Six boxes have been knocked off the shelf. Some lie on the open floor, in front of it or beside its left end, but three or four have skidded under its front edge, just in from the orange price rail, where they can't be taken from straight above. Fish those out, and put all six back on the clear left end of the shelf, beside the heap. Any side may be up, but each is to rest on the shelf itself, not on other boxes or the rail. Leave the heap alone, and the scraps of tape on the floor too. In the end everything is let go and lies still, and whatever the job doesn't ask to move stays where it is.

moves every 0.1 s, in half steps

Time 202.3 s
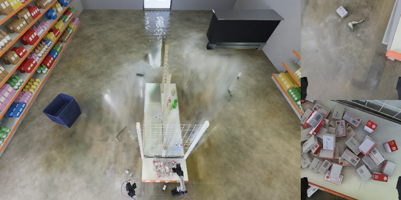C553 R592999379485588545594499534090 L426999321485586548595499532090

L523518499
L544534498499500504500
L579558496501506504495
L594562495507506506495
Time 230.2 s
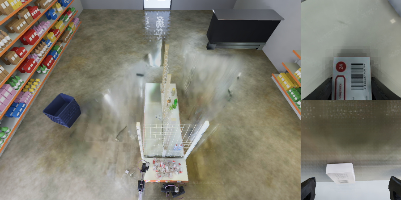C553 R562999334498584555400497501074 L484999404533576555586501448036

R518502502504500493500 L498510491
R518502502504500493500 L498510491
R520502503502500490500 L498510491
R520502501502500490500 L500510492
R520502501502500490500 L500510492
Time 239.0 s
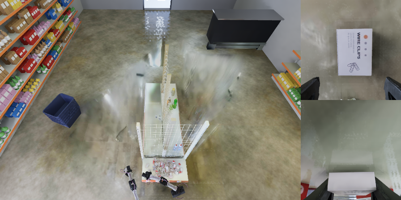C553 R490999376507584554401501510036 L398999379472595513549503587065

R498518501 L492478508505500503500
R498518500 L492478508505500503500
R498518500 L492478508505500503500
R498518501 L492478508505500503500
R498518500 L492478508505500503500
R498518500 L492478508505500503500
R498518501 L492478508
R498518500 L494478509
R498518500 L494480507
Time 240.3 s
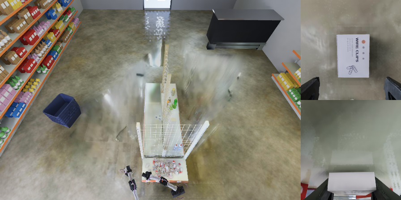C553 R490999377506584554401501510036 L398999379471595515549502587065

R498516500 L500494500
R500516500 L500494500
R500516500 L500494500
R500516500 L500494500
R500516500 L500494500
R500516500 L500496500
R500516500
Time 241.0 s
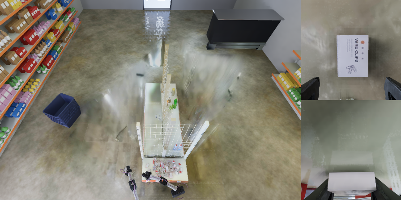C553 R490999377506584554400501510036 L397999380471594515549501587065

R500516500
R500516498
R500516498
R500516498
R500516498
R500516498496500499518 L490512506
R500516498496500499518 L480524514
R500516498496500499517 L475536519
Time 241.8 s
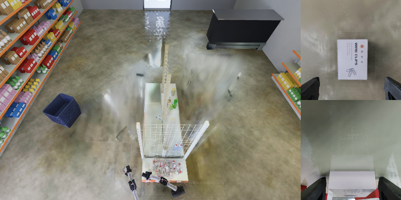C553 R489999377506584554400501510053 L395999382469594517548500587065

R500514498 L475556517
R501488494 L488582497491502496500
R502462490 L499594487487502493500
R506426473 L505586487487502493500
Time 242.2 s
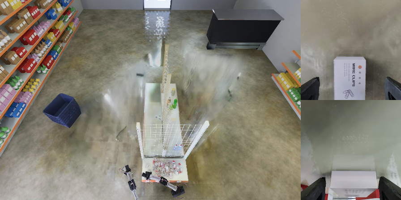C553 R490999376507585553400502509053 L392999384469593518548499588065

R508392457 L506572493491504496500
R516376424501498504500 L508564494493504496494
R519362394503496507500 L508562492493504496494
R537372369504496509500 L508560492493502496488
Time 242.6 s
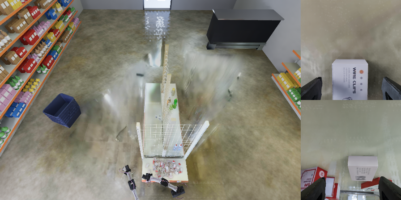C553 R493999365508585551400506507053 L391999384469593518548500588058

R552396364506498510500 L510558492493502496488
R581440375506500508512 L508554492493502496488
R592468390506502508512 L508548494495502497488
R589498410509502512514 L508546494495502497488
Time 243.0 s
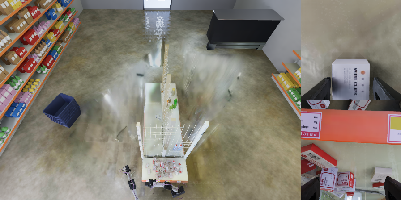C553 R508999343510585551401510503067 L391999384469593517548500588040

R578516422510502519508 L508548494495502497488
R561544440511502521512 L512518493493502496488
R545566455511502523509 L518488492493502496488
R526584475511502525513 L544458490493508496488
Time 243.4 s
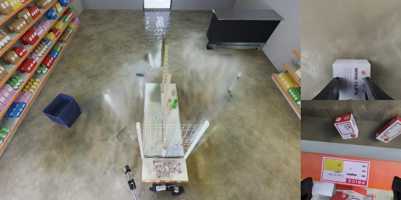C553 R524999332511584553401512501082 L391999383469594517548500588022

R515594487509502525508 L570428490493514496488
R500592498509500525505 L602412493495528497489
R495596503509500523500 L632408506499542498491
R491582510508498520500 L650424507499556498493
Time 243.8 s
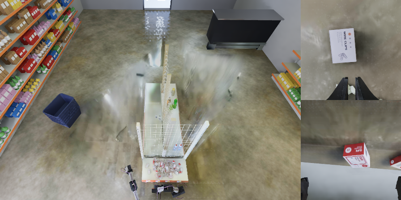C553 R532999331509584554400509502089 L405999381471594519558502581005

R486566515508498520500 L653440503499562498495
R476542523508500520500 L649446504499568496500
R475528529507498516500 L645442505499570496500
R477510527507500512500 L644434509501572496500
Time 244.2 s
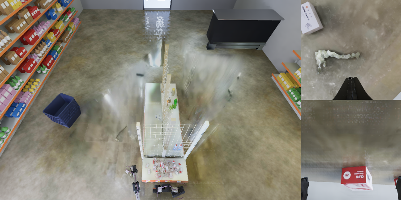C553 R532999333504584554400504502089 L427999381478594526581502558000

R481496520506498508500 L645430505499574496500
R483488510507498506500 L650434498497574495500
R488486507507498504500 L652442493493572496500
R492488508507498504500 L649462486491566496500
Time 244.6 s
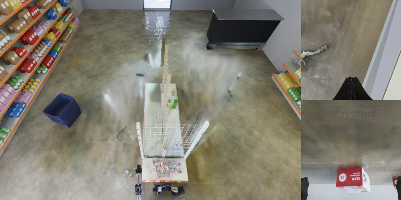C553 R531999334503584554400502502089 L446999383487593535595502531000

R492486508505498503500 L647478485491560496500
R494488509506498501500 L627504491493548496500
R494486507506500501500 L612524496495540495500
R494486507506500501500 L576540499497526495500
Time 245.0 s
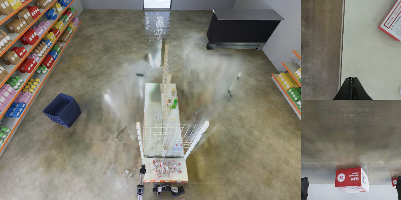C553 R530999334502584554400502501089 L467999381496594534600502504000

R494486507506500501500 L551558502497516495500
R494486507506500501500 L531566501497508495500
R494486507506500501500 L522570503495506495500
R494486507506500501500 L518570504495504495500
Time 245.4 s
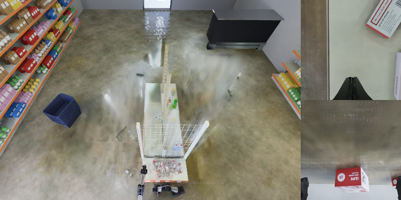C553 R530999334502584554400502501089 L470999381498593536600502501000

R494488507 L518572504495504497500
R495488505 L517572498493504496500
R495490503 L517572498493504496500
R493490503 L515562497493504496500
